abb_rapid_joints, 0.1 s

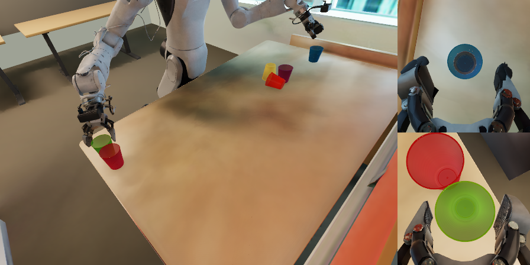R joints -112 -54 135 -85 -45 -9 40, 279 -704 74, 63 -35 -70, -49 -87 0, 90. L joints 66 -76 -133 -86 77 -34 -67, 468 575 155, 69 12 -71, 17 -98 0, 84. Camera 985 -779 616, -59 46 -67, 67 74 -8
T_ROB_R: MoveAbsJ [-112.1,-54.0,135.2,-84.6,-45.1,-8.8,39.5], vmax, fine, tool0;
T_ROB_R: g_MoveTo 90.0;
T_ROB_L: MoveAbsJ [66.3,-76.4,-133.2,-86.3,77.4,-33.6,-66.7], vmax, fine, tool0;
T_ROB_L: g_MoveTo 84.0;

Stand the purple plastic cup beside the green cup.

T_ROB_R: MoveAbsJ [-114.2,-54.9,137.6,-88.4,-44.2,-8.2,41.8], vmax, fine, tool0;
T_ROB_R: g_MoveTo 90.3;
T_ROB_L: g_MoveTo 84.7;
